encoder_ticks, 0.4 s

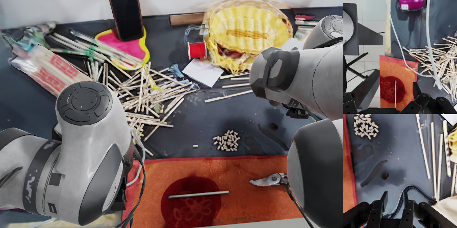R joints 50 14 -53 -145 24 153 -110, 458 -316 65, 3 -1 -100, 100 -8 3, 36. L joints -18 -44 -12 -166 -11 122 -113, 259 112 220, 0 -1 -100, 100 2 0, 88. Camera 30 29 1027, 41 -3 -91, -8 -100 0
2620,2208,1441,395,2323,3791,796,36,1846,1545,1909,163,1924,3433,767,88

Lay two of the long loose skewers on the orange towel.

2520,2317,1531,527,2401,3717,723,36,1922,1440,1976,144,1985,3341,872,88
